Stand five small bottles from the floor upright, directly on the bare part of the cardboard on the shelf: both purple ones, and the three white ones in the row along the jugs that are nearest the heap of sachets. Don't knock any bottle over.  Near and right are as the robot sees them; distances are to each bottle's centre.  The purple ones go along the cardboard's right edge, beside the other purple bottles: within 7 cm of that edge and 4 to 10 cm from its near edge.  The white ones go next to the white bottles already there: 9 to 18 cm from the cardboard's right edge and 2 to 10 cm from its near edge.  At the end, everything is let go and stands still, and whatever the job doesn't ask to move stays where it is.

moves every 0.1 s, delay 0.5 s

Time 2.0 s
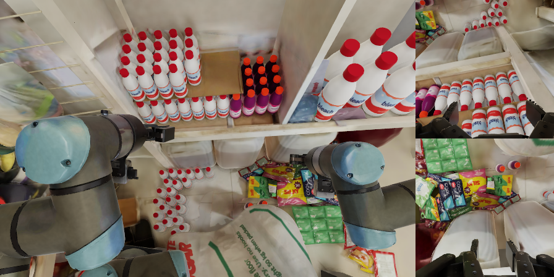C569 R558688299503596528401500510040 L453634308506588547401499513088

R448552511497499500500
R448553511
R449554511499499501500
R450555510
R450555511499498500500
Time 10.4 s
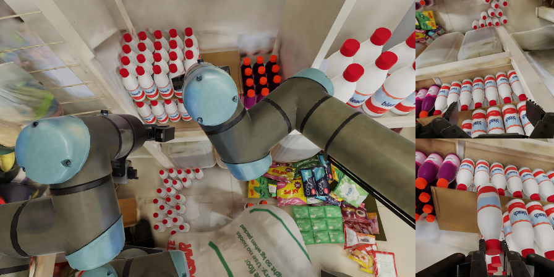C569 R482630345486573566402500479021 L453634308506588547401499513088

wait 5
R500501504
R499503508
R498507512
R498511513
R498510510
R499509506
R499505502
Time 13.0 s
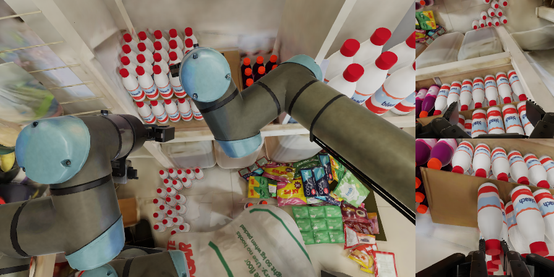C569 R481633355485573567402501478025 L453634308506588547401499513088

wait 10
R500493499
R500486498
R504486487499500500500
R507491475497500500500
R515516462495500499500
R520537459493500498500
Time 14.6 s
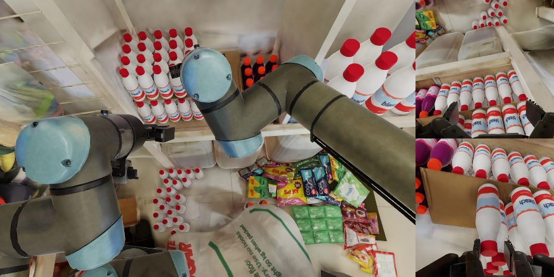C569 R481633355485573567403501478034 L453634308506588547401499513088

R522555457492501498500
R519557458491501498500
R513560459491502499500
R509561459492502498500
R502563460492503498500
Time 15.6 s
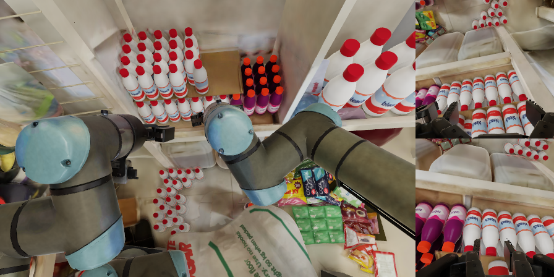C569 R492658327490584554402500481034 L453634308506588547401499513088

R480572487492503499500
R479572491493503499500
R479572497493503499500
R479572499494503499500
R480572502495503500500
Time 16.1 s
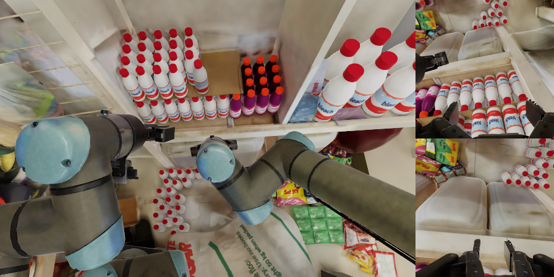C569 R488688313495591542401500487034 L453634308506588547401499513088

R480573503496502500500
R481573505498502500500
R481573505
R482572506
R482572507501501500500
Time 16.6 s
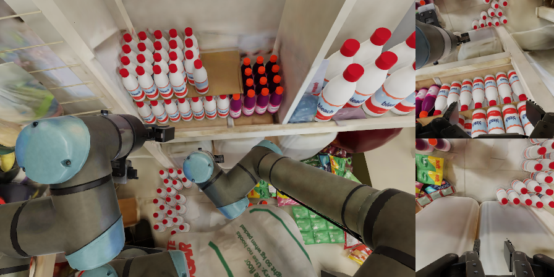C569 R479720311498594533400500492034 L453634308506588547401499513088

R485566507502501500500
R487561506503501499500
R491545504
R493534502
R497517500
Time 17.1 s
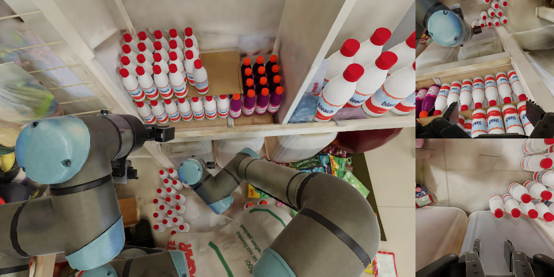C569 R470752314498595531400500495034 L453634308506588547401499513088

R498509499
R500502498
R500502498
R501503498
R501503498
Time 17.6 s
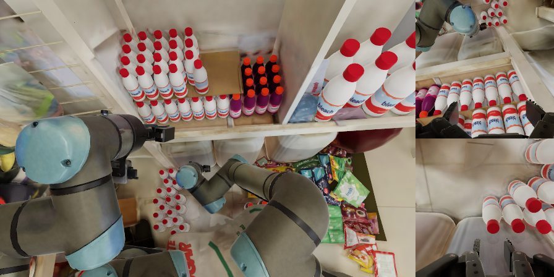C569 R465774317499594534400500496034 L453634308506588547401499513088

R501503498
R501502498
R500501498
R500501499
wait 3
R499508500
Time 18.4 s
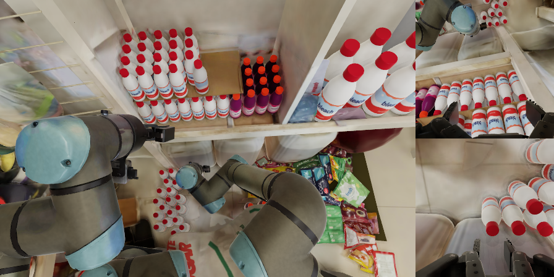C569 R465775317499594534400501496034 L453634308506588547401499513088

R499515500
R498523501
R498526501
R498523500
R499518500
R499508500
R500504500
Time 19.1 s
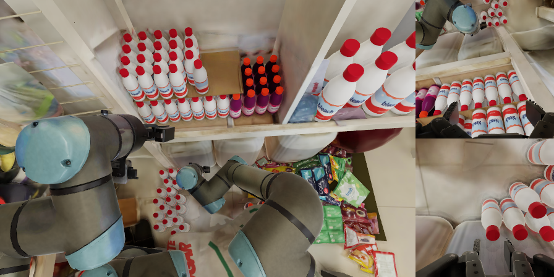C569 R465778317499594534400501496034 L453634308506588547401499513088

R500500500501501501467
R500501500501501501467
R500501500500500500469
R500501499500500500479
R501501499500500500480
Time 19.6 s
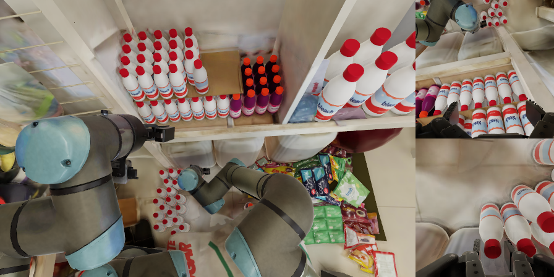C569 R464787317499594534400501496034 L453634308506588547401499513088

R501501499500500500480
R501501499
R501501499
hold
hold
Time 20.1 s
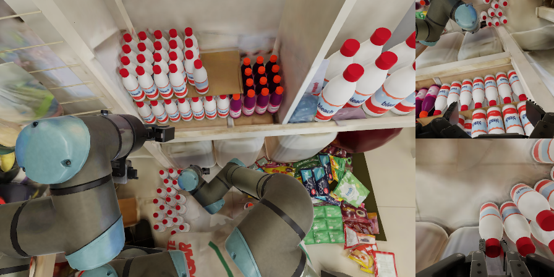C569 R464786318499594534400500496021 L453634308506588547401499513088

R501494498
R501487498
R503471497500502500490
R503458498500504500490
R507442495500506500490
R508434494500507500490
R511427492501507501490
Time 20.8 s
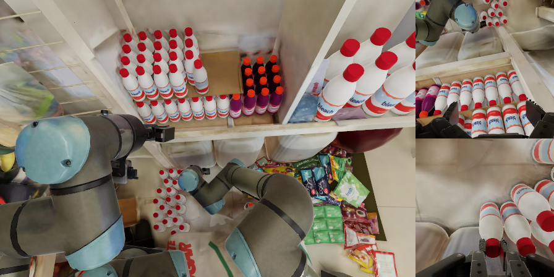C569 R465786317499594534400500496021 L453634308506588547401499513088

R512427492501508500490
R516426491500507500490
R517427491500507500490
R521428490500506501490
R524430491501506501490
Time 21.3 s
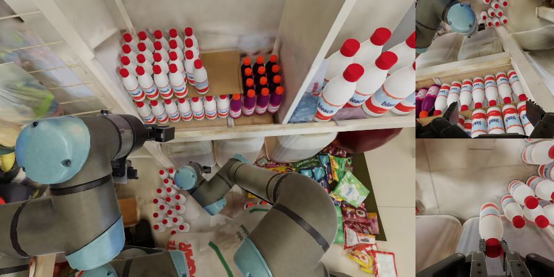C569 R468761315502594534400501505021 L453634308506588547401499513088

R529431490500505500490
R531432491500505500490
R534433492500504500490
R536434494501503500490
R535434498501503500490
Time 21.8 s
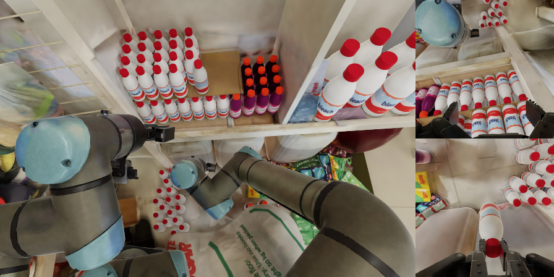C569 R475732310505594533401500514021 L453634308506588547401499513088

R534433501500504500490
R529432507500506500490
R527431510500507500490
R520429518501508501490
R518429522501509501490
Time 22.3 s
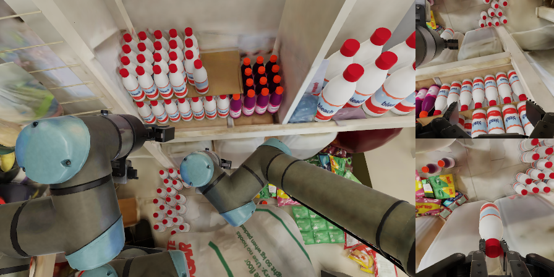C569 R490702306508594533402501520021 L453634308506588547401499513088

R512431528501510501490
R510432531500511500490
R504435538500512500490
R500440543500512500490
R493451551501511500490
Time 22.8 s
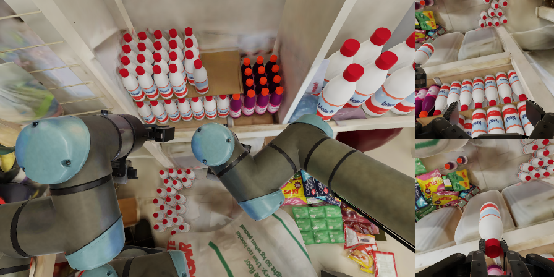C569 R502671310511594532405501530021 L453634308506588547401499513088

R489458557500509500490
R483471563500505500490
R480480566
R474492566500490500490
R472495565500481500490
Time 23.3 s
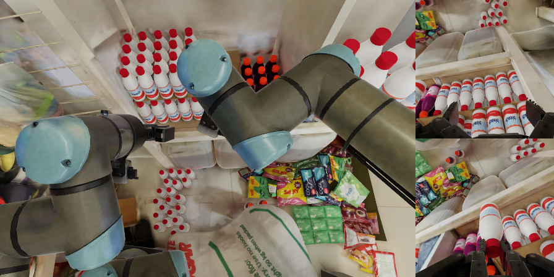C569 R504642327516594530411500546021 L453634308506588547401499513088

R476500549500474500490
R482502534500475500490
R489502518500480500490
R492500513500486500490
R497500506500493500490
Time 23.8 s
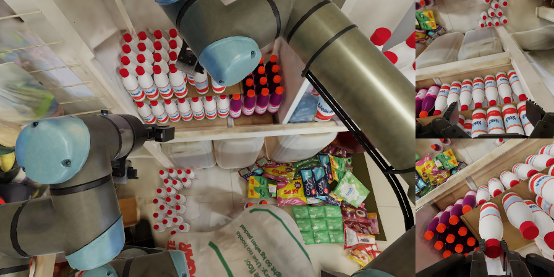C569 R495631356516594530411500545021 L453634308506588547401499513088

R500499503
hold
R501498500
R501498500
R501497500
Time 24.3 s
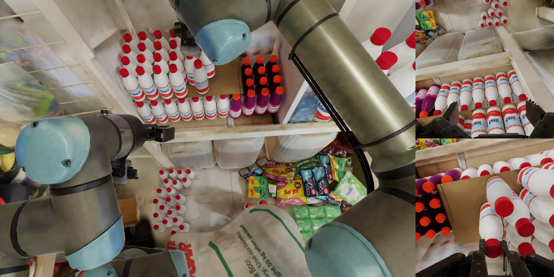C569 R487631368506594533401501515021 L453634308506588547401499513088

R501497500
R501497500
R501497500
R501497500
R501497500
R501498501
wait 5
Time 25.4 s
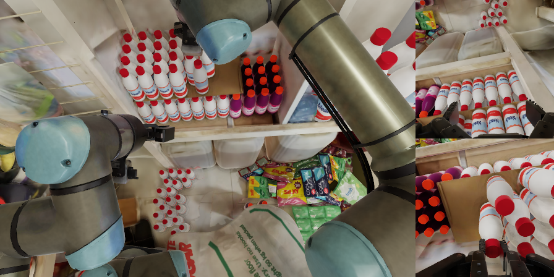C569 R488632368505594533401501513021 L453634308506588547401499513088

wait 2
R498502503
R497503506
R495506508
R496507508
R497507506
R498506503
R499505501
R500503500
R500503500
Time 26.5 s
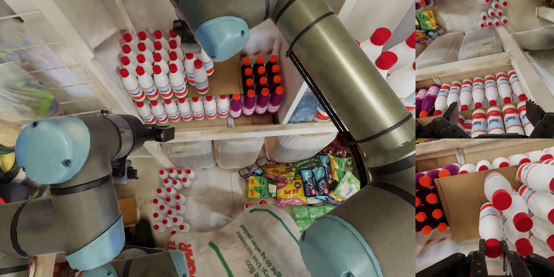C569 R487632371505594534401500513021 L453634308506588547401499513088

hold
hold
hold
R500500500500500500514
R500500500500500500513
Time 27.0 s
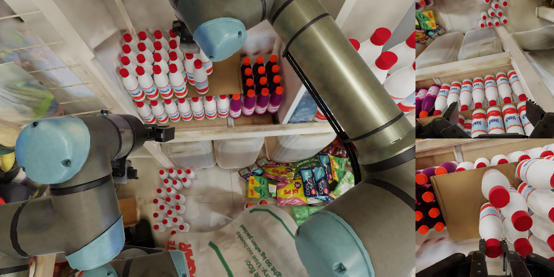C569 R486634372505594534401500513021 L453634308506588547401499513088

R500500500500500500513
R500500500500500500506
hold
hold
R500493499
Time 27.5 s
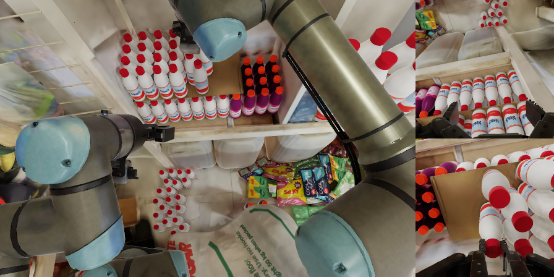C569 R486634372505594534401500513025 L453634308506588547401499513088

R500486497
R500479484502499500500
R500478471503499500500
R501483448508496499500
R502491435510494499500
R507510426510491499500
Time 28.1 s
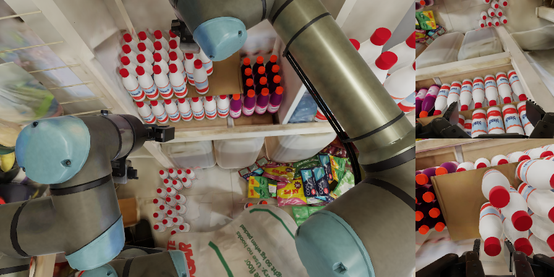C569 R486632372505594534401500513034 L453634308506588547401499513088

R510522430508491500500
R514542440503491500500
R514550447500491500500
R512560457497493500500
R510564459497494500500
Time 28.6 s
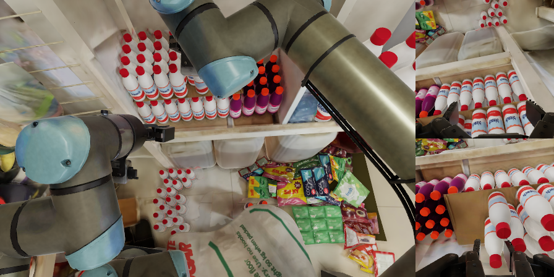C569 R487627353504591542400500508034 L453634308506588547401499513088

R504567466496496500500
R500570468496496500500
R493572473496498500500
R490575475496499499500
R484574481495500499500
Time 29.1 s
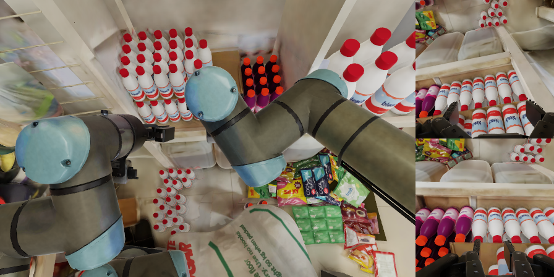C569 R493648328498589545400500495034 L453634308506588547401499513088

R481575484495500499500
R478574488494500500500
R476575490494501500500
R473573494495501500500
R472572497497501499500
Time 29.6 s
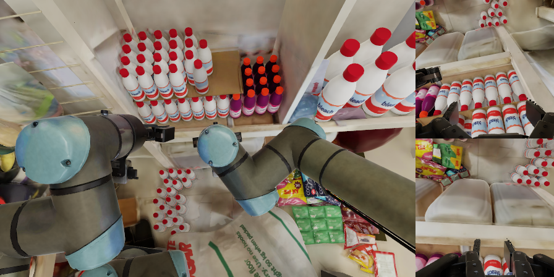C569 R491680315497592539400500491034 L453634308506588547401499513088

R471571500498501499500
R470572501
R468571502500502500500
R468571503
R468570505501502500500
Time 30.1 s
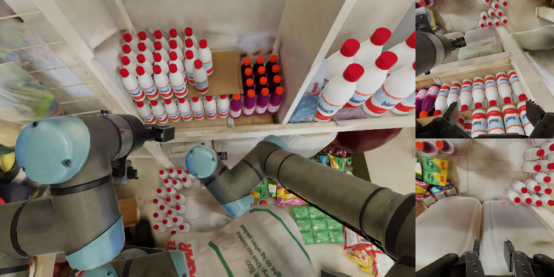C569 R481714311498595531400500492034 L453634308506588547401499513088

R468571505502501500500
R470566505502502500500
R472560504502501500500
R479545503502501500500
R485534501
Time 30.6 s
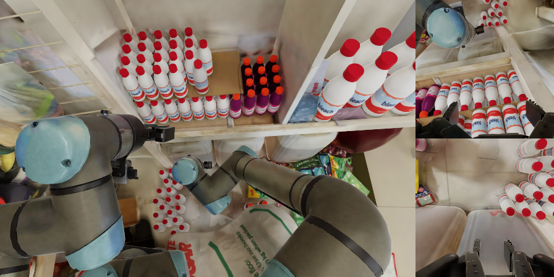C569 R467746313499595531400500495034 L453634308506588547401499513088

R493516501
R496507500
hold
hold
hold
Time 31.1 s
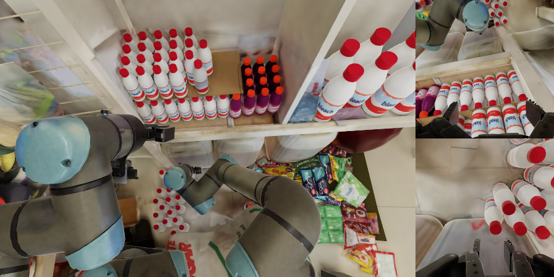C569 R455773315499594533400501496034 L453634308506588547401499513088

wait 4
R500507501
R500514502
R499523503
R499526504
R500523503
R501517503
R501508502
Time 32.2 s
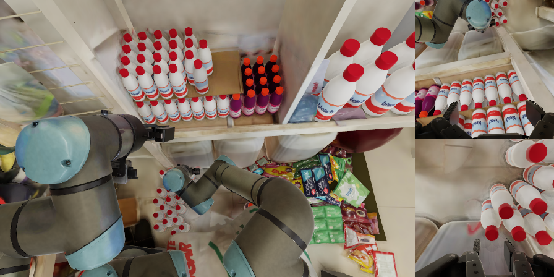C569 R454777315499594534400501497034 L453634308506588547401499513088

R500504502
R500500501501500501466
R500501501501500501466
R501500501500500500468
R501500501500500500480
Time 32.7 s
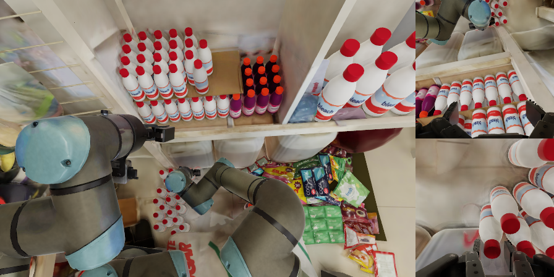C569 R453787316500594534400501496034 L453634308506588547401499513088

R501500500500500500480
R501500500500500500480
hold
hold
hold
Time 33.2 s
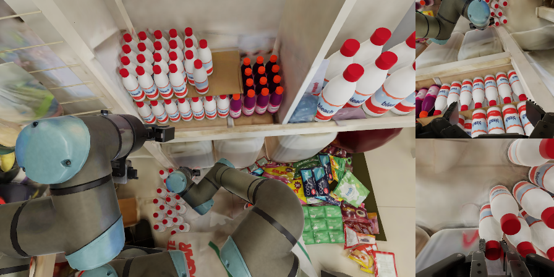C569 R453787316499594534400500496021 L453634308506588547401499513088

hold
R502493500
R503486500
R506469499500502500490
R509457500500504500490
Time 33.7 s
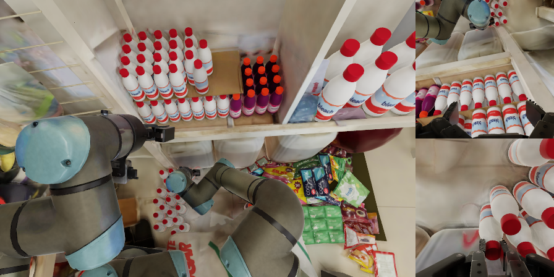C569 R453787316499594534400500496021 L453634308506588547401499513088

R516440498500506500490
R520432497500506500490
R524426496501507501490
R525427496501507501490
R528428495500507501490
R529428494500506500490
R532430493500506500490
